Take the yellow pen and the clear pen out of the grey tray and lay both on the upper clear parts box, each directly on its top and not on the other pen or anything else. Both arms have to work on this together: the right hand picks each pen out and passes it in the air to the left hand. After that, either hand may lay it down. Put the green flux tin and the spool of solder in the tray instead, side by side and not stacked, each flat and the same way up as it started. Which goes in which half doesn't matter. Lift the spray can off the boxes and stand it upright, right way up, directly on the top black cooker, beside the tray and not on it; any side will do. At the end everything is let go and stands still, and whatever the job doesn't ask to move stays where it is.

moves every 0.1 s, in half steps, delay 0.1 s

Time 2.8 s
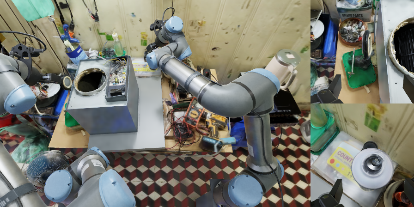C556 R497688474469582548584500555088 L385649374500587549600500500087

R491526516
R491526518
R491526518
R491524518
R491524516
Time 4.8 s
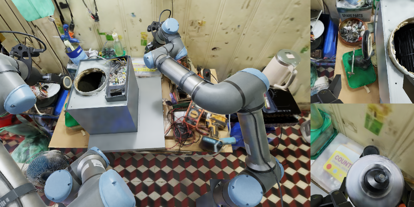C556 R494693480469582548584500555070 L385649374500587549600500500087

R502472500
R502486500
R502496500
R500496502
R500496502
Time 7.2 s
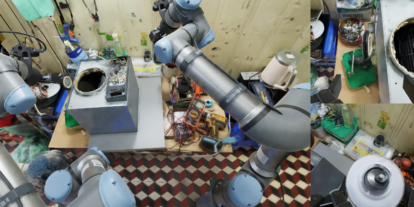C556 R503639434469582548584500555070 L385649374500587549600500500087

R500504500
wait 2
R512506508500502500490
R545520532500510500490
R600540564500520500490
R661562593500532500490
R718582609500542500490
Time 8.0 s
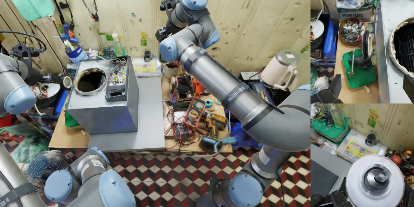C556 R514642440472582551588500548070 L385649374500587549600500500087

R770598611500552500490
R687568570500536500490
R717576556498538498490
R767588544498546500490
R745582536498542500490
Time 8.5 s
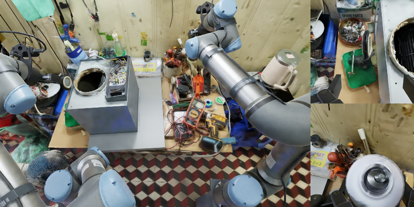C556 R564659459490582557598500518070 L385649374500587549600500500087

R754584510500544500490
R794594482500550500490
R769586481500544498490
R758584452500544500490
R778592420500548500490
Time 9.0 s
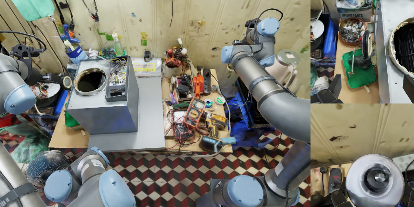C556 R625678459511581557598500482070 L385649374500587549600500500087

R754584423498544500490
R725576402498540500490
R727578377500542500490
R704572385500540500490
R667562384500534500490
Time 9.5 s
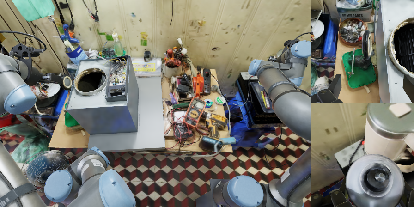C556 R683696436530582549586499449070 L385649374500587549600500500087

R655560376498534500490
R689572337498540500490
R631554375500530500490
R576534418500518500490
R532518465500508500490
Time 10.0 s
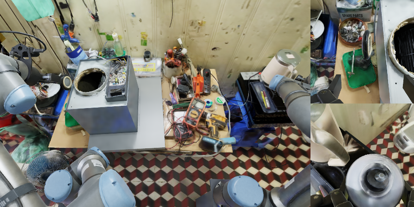C556 R716708409542581540570499429070 L385649374500587549600500500087

R508508490
R502506500
R500506500
R500504500
hold
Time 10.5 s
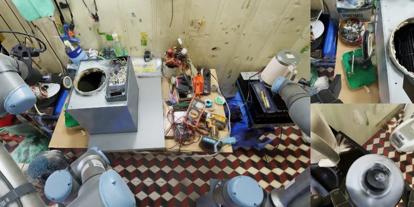C556 R719710406542581540569499427070 L385649374500587549600500500087

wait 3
R505512505
R508520509
R512526512
R512524512
R513524514
R513524514
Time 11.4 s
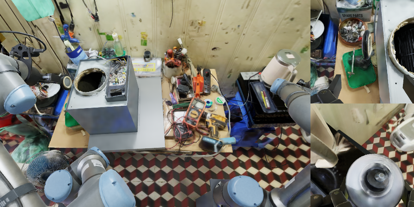C556 R720715408542582539569499428070 L385649374500587549600500500087

R513524514
R512524512
R513524514
R512526512
R510518510
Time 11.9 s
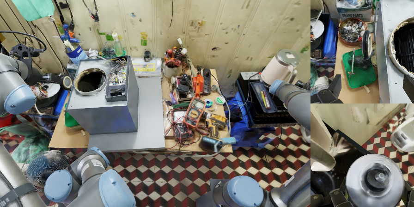C556 R723720410542582539569499428070 L385649374500587549600500500087

R507512505
R505502503
hold
hold
R500500502
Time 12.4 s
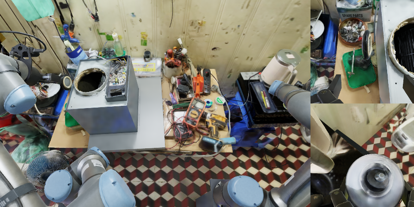C556 R724723411542582539569499428070 L385649374500587549600500500087

R500500502500500500518
R500500502500500500518
R495488497500500500518
R490480490500500500513
R485472487
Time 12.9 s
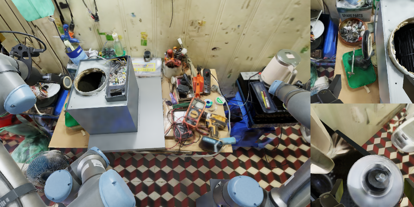C556 R724722411542582539569499428087 L385649374500587549600500500087

R485474487
R485472487
R485472487
R485472487
R485474487
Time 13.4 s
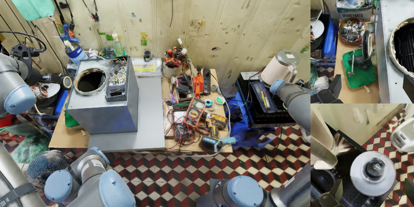C556 R721716408542582540569499428088 L385649374500587549600500500087

R485472485
R485472487
R485472487
R485474487
R490484490
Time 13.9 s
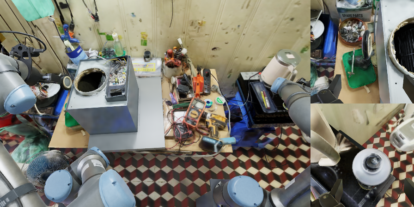C556 R718710406542582540569499428088 L385649374500587549600500500087

R495494497
hold
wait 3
R471504489494490503500
R418508467485472505500
R394510457483462505500
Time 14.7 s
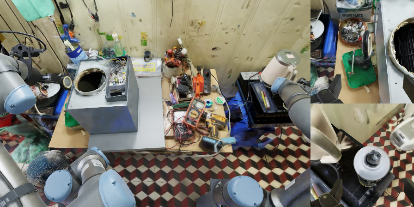C556 R714709404540583539571499430088 L385649374500587549600500500087

R429504471489474504500
R478500490496492503500
hold
hold
hold
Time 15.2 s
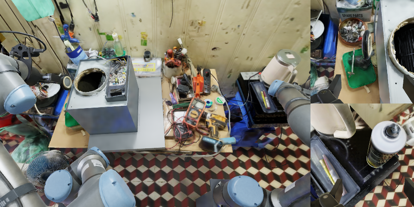C556 R703710399533586539580496440088 L385649374500587549600500500087

R495512505498492500500
R477548519491476504500
R453596533483454507500
R435630541478438510500
R426636539480432512500
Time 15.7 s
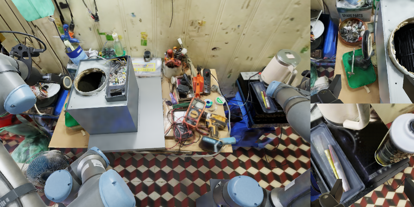C556 R698720403523590538590495456088 L385649374500587549600500500087

R431620532484438513500
R451582520492458510500
R477540508497480505500
R494510501
hold
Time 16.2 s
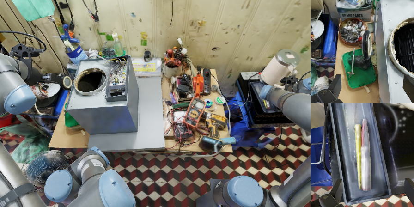C556 R687740408504594535599499490088 L385649374500587549600500500087

hold
hold
R496514501500500500460
R492524502500500500460
R490532502500500500460
R490530502498498500460
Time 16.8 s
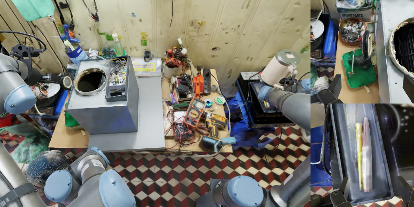C556 R686742408504594535599499490063 L385649374500587549600500500087

R494522501498500500474
R497520505500500500484
R501518506
R501520506
R499518504
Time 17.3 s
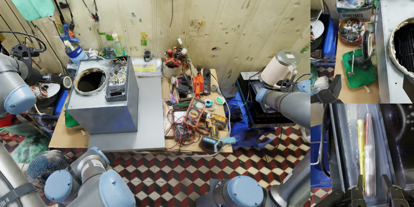C556 R685747409504594535600499490030 L385649374500587549600500500087

R499518506
R500518508
R501514506
R501508506
R501506504
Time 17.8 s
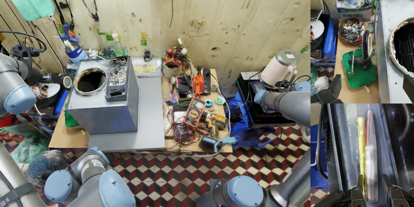C556 R685750410504594534600499490030 L385649374500587549600500500087

R505506503500496500500
R509504502500494500500
R512502500500490500500
R510500500500492500500
R510500498500494500500
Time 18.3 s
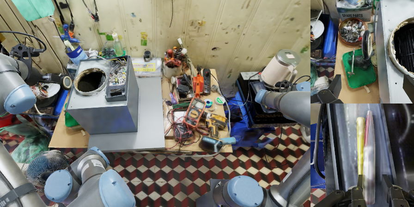C556 R687751410503594535600499494030 L385649374500587549600500500087

R508502500500494500500
R508502498498492500500
R506502501498492500500
R506500501500492500500
R506502501500494500500
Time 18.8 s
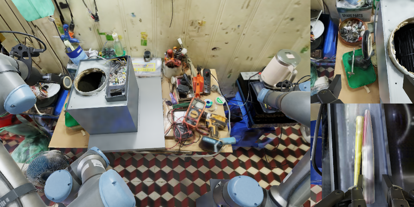C556 R688751410501594534600499500030 L385649374500587549600500500087

R508500498500492500500
R506500499500494500500
R506500499500492500500
R506502501500494500500
R506502501
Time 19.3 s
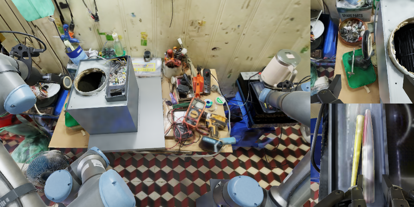C556 R689751410499594534600499505030 L385649374500587549600500500087

R506502499500492500500
R504500499500488500500
R506500499500486500500
R504500501500490500500
hold
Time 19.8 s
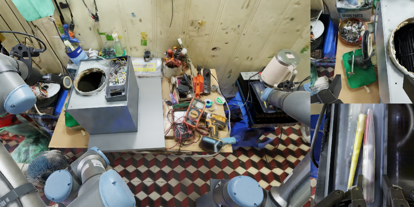C556 R690751410496594534599499513030 L385649374500587549600500500087

hold
hold
hold
R496502499500506502500
R491500498500510502500
R492506500500510500500
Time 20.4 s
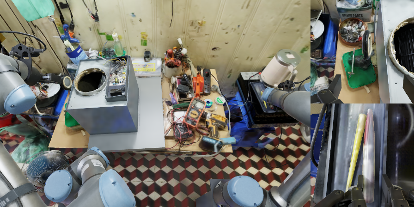C556 R690751410496594534599500513030 L385649374500587549600500500087

R494506503
R499508504
R498510502
R498508502
R498504502
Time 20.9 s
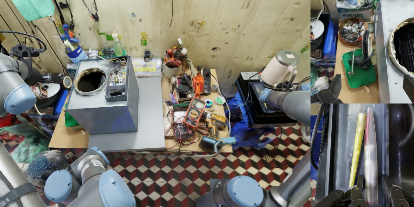C556 R690753410497594534600499510030 L385649374500587549600500500087

R498500502500500500494
R500500502500500500494
R500500502500500500471
R500500500500500500476
R500488500500500500477
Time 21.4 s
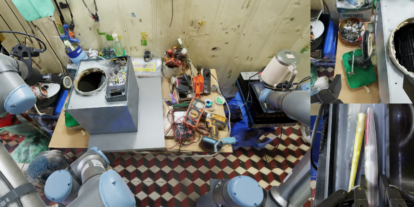C556 R689753411497594534600499510021 L385649374500587549600500500087

R500476500500500500482
R500464500500500500482
R500462502500500500482
R500464502
R500464502
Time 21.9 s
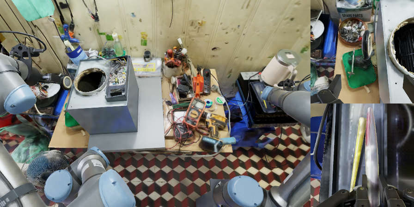C556 R689748410497594534600500510019 L385649374500587549600500500087

R500476500
R500488502
hold
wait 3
R485492515502496502490
R442468556505482503490
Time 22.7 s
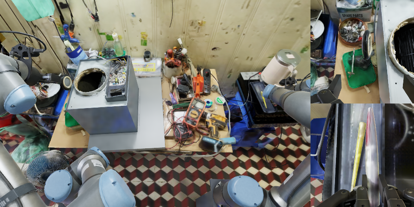C556 R689745411497594534600500510019 L385649374500587549600500500087

R375434614509464506490
R301396663514446510490
R349422615512460508490
R303402619512452512490
R236370622515438515490
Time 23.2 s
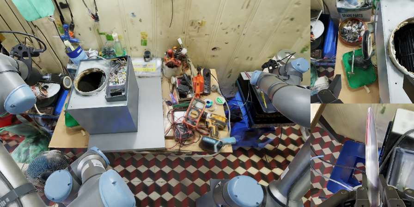C556 R660730435481591538593504537019 L385649374500587549600500500087

R262382609514444511490
R234368580515440513490
R181342555516432517490
R212356549513440516490
R214354506514440518490
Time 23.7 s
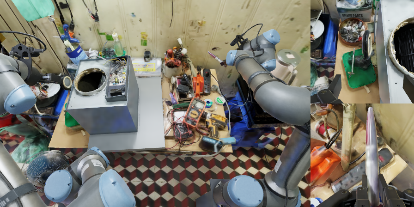C556 R595699456453582531563506578018 L385649374500587549600500500087

R192338468514434520490
R223354468514442518490
R258364439512448518490
R265362413510448519490
R291376420509454517490
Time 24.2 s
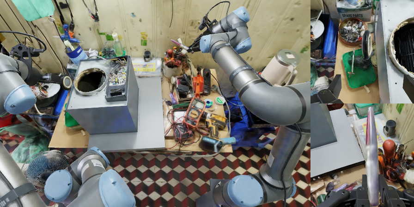C556 R537668450432572513524504597018 L385649374500587549600500500087

R344398420507464513490
R376418426506470511490
R373414423506468511490
R448462463503486506490
R488488490
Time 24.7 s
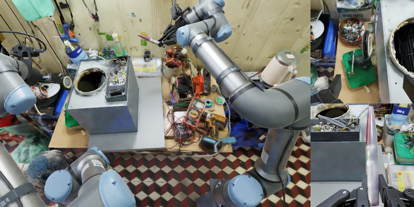C556 R502646432424564496495500600018 L385649374500587549600500500087

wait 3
L505496507500504500500
L522482528502518498500
L548462558501538496500
L576444587503560493500
L603436611506574491500
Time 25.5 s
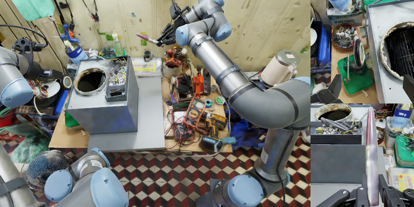C556 R501645432423564496494499600019 L390645380508587549599499486087

L630432628510586488500
L657434637511592484500
L679440639513594483500
L696454631515592481500
L710466618519588480500
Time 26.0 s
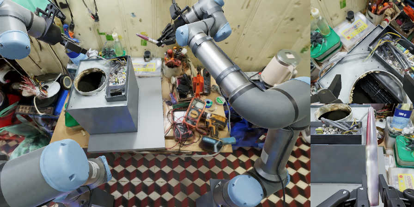C556 R501645432423564496494499600019 L423630410548580536567494426087

L713480600518582478500
L702492577516572479500
L678500555512560479500
L641504536509544484500
L590504521506526489500
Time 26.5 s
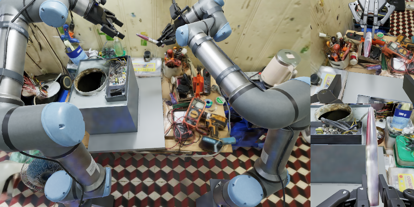C556 R501645432423564496494499600019 L468627429574567510514498401087

L540504509503510495500
L509502502
hold
hold
hold
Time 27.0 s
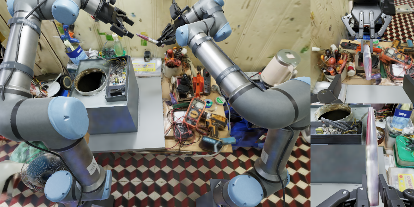C556 R501645432423564496494499600019 L476627431577564505507500400087

L510506500500500500460
L519514502500500500460
L525520503500500500460
L525522503500500500467
L525524503498500500482
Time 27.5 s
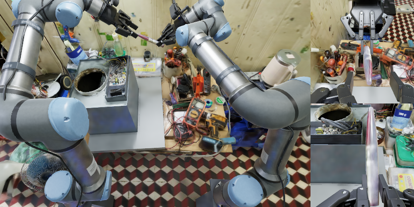C556 R501645432423564496494499600019 L479630431577564505507500400050

L525524505498502500492
L523524506
L523524506
L521520504
L519518504
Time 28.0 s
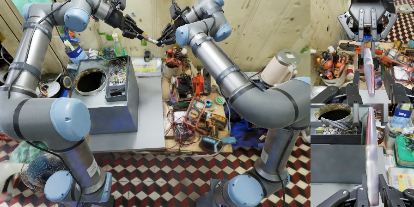C556 R501645432423564496494499600019 L484634432577564504506500400037

L513514504
L509512502
L504508501
L502506502
L502504502500500500485
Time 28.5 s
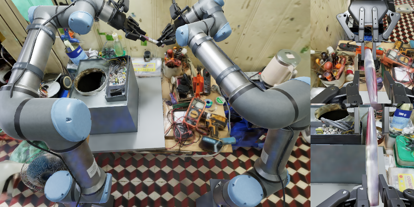C556 R501645432423564496494499600019 L486636432577564504506500400037

L502504502500500500485
L502502502500500500463
L500502500500500500477
R502500500500500500519 L494512499500500500478
R502498500500500500519 L488522500500500500483
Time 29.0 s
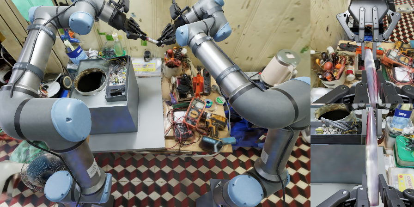C556 R501646432423564496494499600018 L487637432577564504506500400016

R492494500500500500519 L484528499500500500483
R482490499500500500512 L484528501500498500483
R475488499 L487520498
R474492501 L490514500
R476492501 L500494500
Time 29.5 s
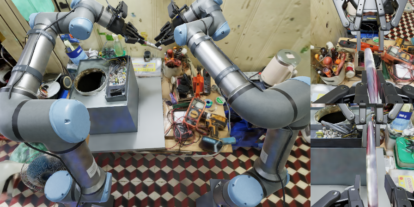C556 R498644431423564496494500600038 L484642432577564505507500400016

R474492501 L509482502
R476490501 L516472501
R474490501 L517474503
R484496501 L513482502
R492500502 L509488502
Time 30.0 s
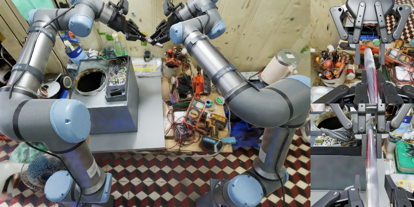C556 R493641431423564496494499600038 L486638432577564505507500400016

L504498501
hold
R498502500500500500487 L500502500
R498502500500500500487 L500500500
R498502500500500500463
